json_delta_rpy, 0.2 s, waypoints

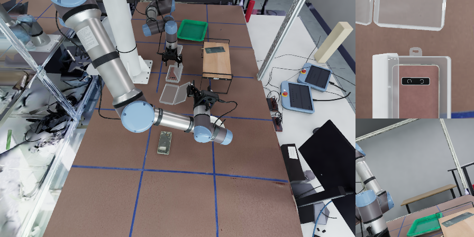R 498 -421 310, 0 100 0, 94 0 -34, 88. L 307 -21 83, 1 0 -100, -100 9 -1, 88. Camera 418 -1109 991, -3 56 -83, 100 7 1

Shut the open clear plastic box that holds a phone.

{"right": {"position": {"x": 0.8, "y": -0.7, "z": -0.6}, "rotation": {"roll": 0.1, "pitch": -0.2, "yaw": 0.0}}, "left": {"position": {"x": -45.1, "y": 4.6, "z": -56.7}, "rotation": {"roll": 0.2, "pitch": 0.3, "yaw": -0.1}}}
